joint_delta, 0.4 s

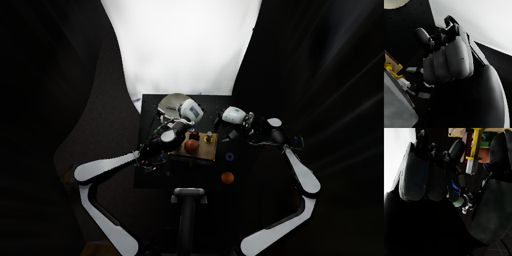R joints -25 -66 95 -76 52 35, 453 -117 121, -57 68 -47, -75 -66 -5, 37, tips 40 102 69, 43 42 78, 23 76 1, 39 72 -12, 53 71 -25. L joints 3 -74 55 67 37 24, 505 45 175, 6 -8 -99, 80 -59 10, 47, tips 33 -109 77, 36 -39 86, 15 -76 10, 30 -76 -4, 44 -76 -15. Camera 64 6 1184, 37 0 -93, 3 -100 1

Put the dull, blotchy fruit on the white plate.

R491441552520500566495t500499500i500501500 L506553295469515589529t499491501i499509502
